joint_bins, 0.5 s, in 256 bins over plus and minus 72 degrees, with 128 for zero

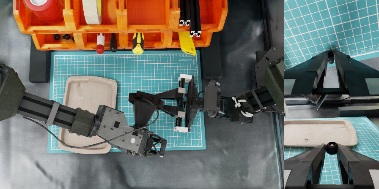R joints 24 33 57 32 -90 0, -58 -64 73, 13 99 1, 99 -13 0, 13. L joints -19 40 -15 1 67 -94, -166 -9 16, 0 2 -100, -27 -96 -2, 6. Camera -176 -5 800, 18 -4 -98, -3 -100 3

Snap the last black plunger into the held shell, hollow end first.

128 128 128 128 128 128 0 129 108 155 129 98 147 0
